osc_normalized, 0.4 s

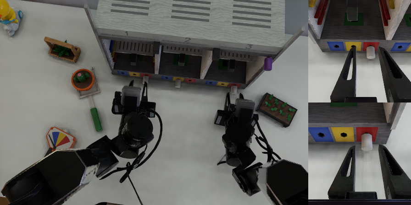R 412 -143 34, 94 5 -35, 5 -100 0, 31. L 388 125 78, 95 4 -32, 5 -100 2, 31. Camera 147 42 855, 25 4 -97, 16 -99 0

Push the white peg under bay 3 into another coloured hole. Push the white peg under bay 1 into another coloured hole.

[0.000, 0.000, 0.000, 0.000, 0.000, 0.000, 0.34, 0.109, -0.056, -0.178, -0.005, -0.007, -0.001, 0.34]
